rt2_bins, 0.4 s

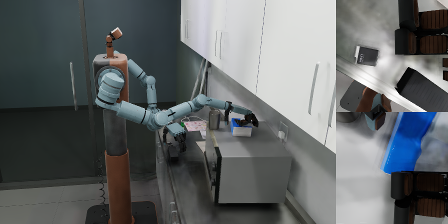R 686 -326 338, -21 3 -98, -90 39 20, 133, tips -77 -46 122, -119 -195 100, -96 -209 94, -14 -82 61, 5 -92 53. L 384 69 39, -25 16 -96, 79 -54 -29, 122, tips -79 55 118, -108 193 102, -82 203 99, -12 82 61, 8 92 53. Camera 79 -1831 992, 13 93 -34, 99 -14 0

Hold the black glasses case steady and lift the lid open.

0 128 128 128 128 128 128 17 128 128 128 128 128 128 128 128 128 128 128 128 128 128 128 132 121 130 129 131 118 36 128 128 128 128 129 127 127 129 127 128 128 128 128 128 128
